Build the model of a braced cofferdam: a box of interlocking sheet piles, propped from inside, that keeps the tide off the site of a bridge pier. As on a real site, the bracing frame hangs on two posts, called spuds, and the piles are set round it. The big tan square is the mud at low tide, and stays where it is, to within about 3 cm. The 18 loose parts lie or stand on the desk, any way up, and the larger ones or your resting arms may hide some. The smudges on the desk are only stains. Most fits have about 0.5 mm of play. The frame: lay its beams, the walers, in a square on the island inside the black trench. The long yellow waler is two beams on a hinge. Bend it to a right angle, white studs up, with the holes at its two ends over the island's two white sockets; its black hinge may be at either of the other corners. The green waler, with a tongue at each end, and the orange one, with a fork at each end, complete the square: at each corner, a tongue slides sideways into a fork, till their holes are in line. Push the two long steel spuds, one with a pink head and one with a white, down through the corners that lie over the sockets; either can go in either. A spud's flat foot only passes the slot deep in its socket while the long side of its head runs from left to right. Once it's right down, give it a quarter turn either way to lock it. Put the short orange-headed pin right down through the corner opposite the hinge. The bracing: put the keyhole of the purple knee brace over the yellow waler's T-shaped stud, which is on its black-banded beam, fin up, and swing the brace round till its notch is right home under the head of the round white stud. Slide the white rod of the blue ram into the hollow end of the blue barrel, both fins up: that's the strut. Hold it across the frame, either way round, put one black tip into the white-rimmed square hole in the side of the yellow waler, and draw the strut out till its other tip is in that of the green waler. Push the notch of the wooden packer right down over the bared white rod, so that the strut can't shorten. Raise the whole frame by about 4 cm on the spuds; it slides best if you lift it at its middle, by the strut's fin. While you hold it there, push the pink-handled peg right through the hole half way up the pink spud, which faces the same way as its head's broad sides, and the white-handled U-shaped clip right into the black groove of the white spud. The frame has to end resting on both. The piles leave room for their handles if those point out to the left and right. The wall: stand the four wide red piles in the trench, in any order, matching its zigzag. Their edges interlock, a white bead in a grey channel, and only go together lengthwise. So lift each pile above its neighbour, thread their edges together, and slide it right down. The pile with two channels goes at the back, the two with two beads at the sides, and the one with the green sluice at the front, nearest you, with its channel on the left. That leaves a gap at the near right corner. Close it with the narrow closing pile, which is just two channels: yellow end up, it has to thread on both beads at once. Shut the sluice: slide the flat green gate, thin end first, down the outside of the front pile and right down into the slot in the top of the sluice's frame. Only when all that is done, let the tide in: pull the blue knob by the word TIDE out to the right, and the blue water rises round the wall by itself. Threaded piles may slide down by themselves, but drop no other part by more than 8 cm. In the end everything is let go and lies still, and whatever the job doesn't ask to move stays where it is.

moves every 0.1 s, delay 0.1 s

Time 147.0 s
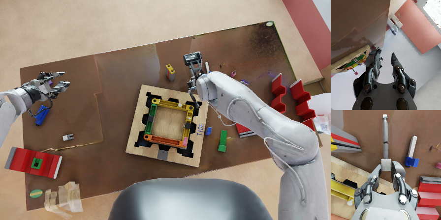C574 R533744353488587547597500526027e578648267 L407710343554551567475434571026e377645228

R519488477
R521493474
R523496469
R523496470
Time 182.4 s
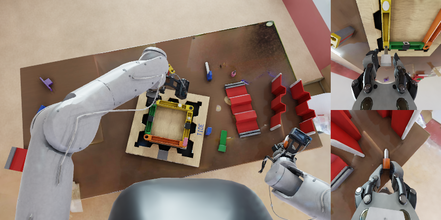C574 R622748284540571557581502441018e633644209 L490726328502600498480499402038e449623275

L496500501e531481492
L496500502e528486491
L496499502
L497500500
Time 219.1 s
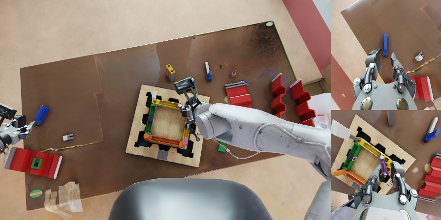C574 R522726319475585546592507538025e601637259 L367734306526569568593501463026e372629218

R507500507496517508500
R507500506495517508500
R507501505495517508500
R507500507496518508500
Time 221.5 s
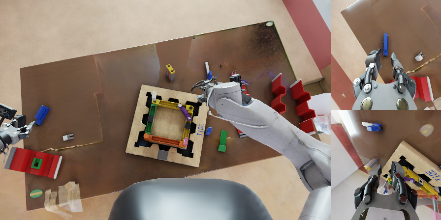C574 R537727336484587547517549414025e603657252 L367734306526569568593501463026e372629218

R504501506497517508500
R504502506497517508500
R503501506497517508500
R504501506497517508500
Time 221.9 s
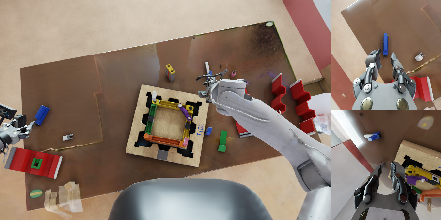C574 R540727339486587547489546412025e602659252 L367734306526569568593501463026e372629218

R504501506497517508500
R504501506498517508500
R503501506498517509500
R503501506498517509500
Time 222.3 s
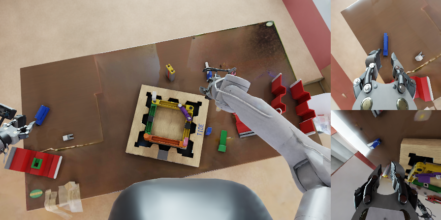C574 R543727341488588547462540417025e601661252 L367734306526569568593501463026e372629218

R504501507498517508500
R503501506497516508500 L500506506500501499500
R503501506497517508500 L501512511
R504501507498517508500 L504518513
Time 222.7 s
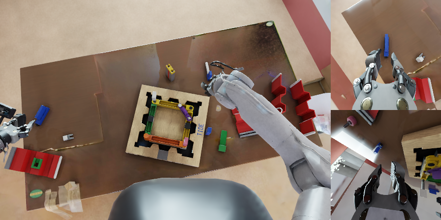C574 R545727344490588546438531428025e599663252 L367735308527568568593501463026e372630221

R503502507499517508500 L506519512500501500500
R503502506498517508500 L507516510
R502502505498517509500 L506514507
R503502507499517509500 L503508504
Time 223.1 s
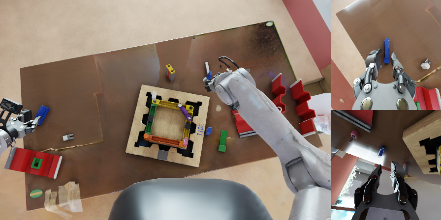C574 R548727347492588546418521446025e597665252 L368741313527568568593501462026e375634229

R503503507498517508500 L502504501
R502502507498517508500
R501502507499517508500
R502503506499517508500
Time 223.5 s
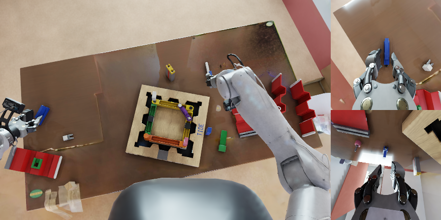C574 R550728350494588546405510469025e594667252 L369742314527568568593501462026e376635231

R501504506499516508500
R499506506500510505500
R497507505500503502500
R497507504
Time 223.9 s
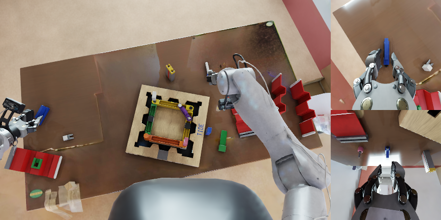C574 R552730352495589546401501487025e591669253 L369743314527568568593501462026e376635231

R498506505500501501500
R498505505
R497505505
R497502503
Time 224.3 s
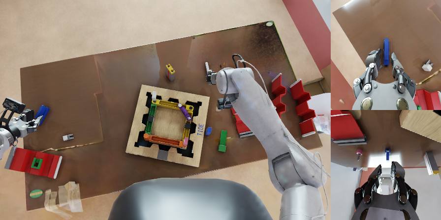C574 R552733354495589546401501488025e589670253 L369743314527568568593501462026e376635231

R497500502
R497498501
R497498501
R497498501
R498498501
R498498501
R498499501
R498499501
R498499501
R498499501
R498499501
hold
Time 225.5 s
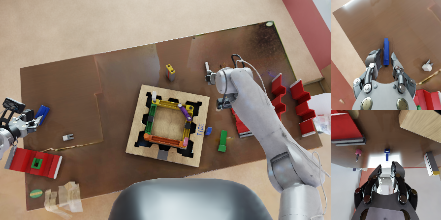C574 R551734354495589546401500488025e588670254 L369743314527568568593501462026e376635231

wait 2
R500506505
R499512509
R499511505
R498509504499500501500
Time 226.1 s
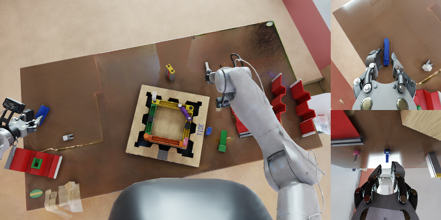C574 R551736356495588546401500488025e586670255 L369743314527568568593501462026e376635231

R499509505
R500510505
R499508504
R499505503
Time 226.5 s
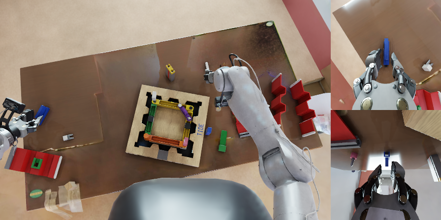C574 R550740358494589546401500488025e582670256 L369743314527568568593501462026e376635231

R499504503
R499505503
R500506503
R500506503
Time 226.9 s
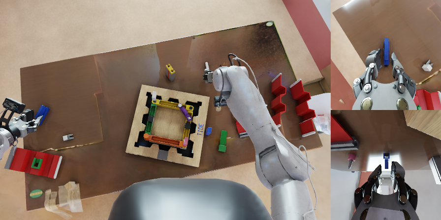C574 R550742359494589546401499488025e580669257 L369743314527568568593501462026e376635231

R500503501
hold
hold
hold
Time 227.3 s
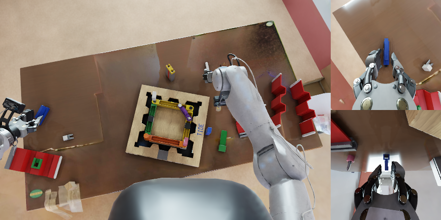C574 R550743360494589546401499488025e578669257 L369743314527568568593501462026e376635231

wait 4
R501501500500501500474 L500500500500500500474
R500500500500500500474 L500500500500500500474
R499500500500500500485 L500500500500500500486
R500500500500500500491 L500500500500500500491
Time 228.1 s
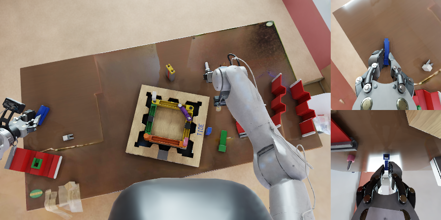C574 R550743360494589546401499488010e578669257 L369743314527568568593501462010e376635231

R500500500500500500491 L500500500500500500491
R499500500500500500491 L500500500500500500491
R499486500 L500486500
R499472500 L500471500
R498466499502495500491 L512469501501504499491
R498468496502490500491 L527475501501508499491
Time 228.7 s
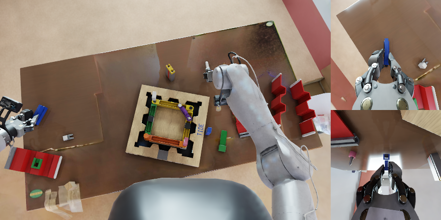C574 R549737359494589545401499487010e581668257 L370737313528569567592501461010e374631227

R499472493501489500491 L535481500500510499491
R498478489501489500491 L535485500501510500491
R495483485501488501491 L537491499501511500491
R494488481501488501491 L538494498501512500491
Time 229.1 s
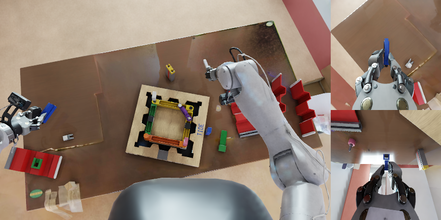C574 R548728356487589545404500474010e589667255 L381730313536569563587500450010e372628222

R497494486500492500491 L525496499500508500491
R496497485500492500491 L526496500500508500491
R493497481500490500491 L533496499500510500491
R493497477500488500491 L541495498500512499491
